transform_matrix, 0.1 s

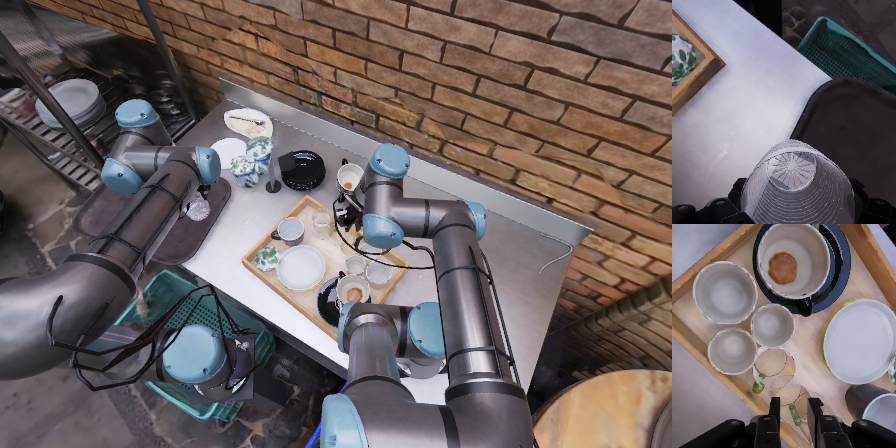R 296 -115 173, 12 22 -97, -9 97 21, 25. L 432 330 181, 1 0 -100, -3 100 0, 80. Camera -188 -47 1000, 51 -3 -86, -9 -100 -2
right matrix: -0.989 -0.090 0.120 0.296 -0.062 0.974 0.216 -0.115 -0.136 0.206 -0.969 0.173; gripper: 0.025
left matrix: -1.000 -0.025 0.006 0.432 -0.025 1.000 0.004 0.330 -0.006 0.003 -1.000 0.181; gripper: 0.080

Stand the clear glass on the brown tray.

right matrix: -0.997 -0.080 0.002 0.269 -0.076 0.957 0.279 -0.052 -0.024 0.278 -0.960 0.096
left matrix: -1.000 -0.027 0.005 0.477 -0.027 1.000 0.004 0.405 -0.005 0.003 -1.000 0.132; gripper: 0.039
